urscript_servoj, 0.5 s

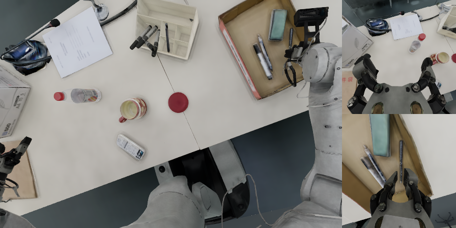R joints -88 -36 106 -82 -40 8 71, 368 -612 60, 31 -17 -94, -39 -92 4, 16. L joints 81 -49 -110 -125 36 -3 -74, 459 348 319, 78 -20 -59, -26 -96 -2, 120. Camera 349 -298 771, -3 24 -97, -39 -90 -21
servoj([-1.5326, -0.6206, 1.8468, -1.4369, -0.6949, 0.1438, 1.2461]) # right
rq_move(221) # right
servoj([1.4182, -0.8601, -1.9248, -2.1793, 0.6274, -0.0538, -1.2914]) # left
rq_move(0) # left

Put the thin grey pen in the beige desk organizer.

servoj([-1.4970, -0.6281, 1.8076, -1.3884, -0.7023, 0.1275, 1.2147]) # right
rq_move(222) # right
